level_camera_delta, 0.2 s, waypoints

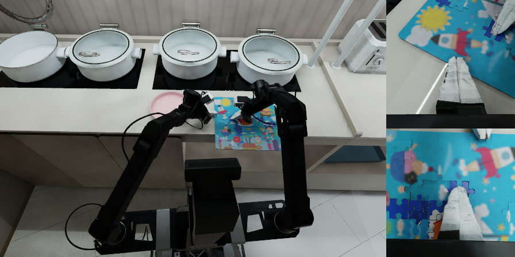R 193 792 574, -67 74 2, 2 0 100, 0. L 109 794 610, 77 50 40, 46 1 -89, 0. Camera 809, 0 84 55, 100 0 0

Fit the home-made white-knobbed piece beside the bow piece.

R502484499499501500500 L500500500500500500500
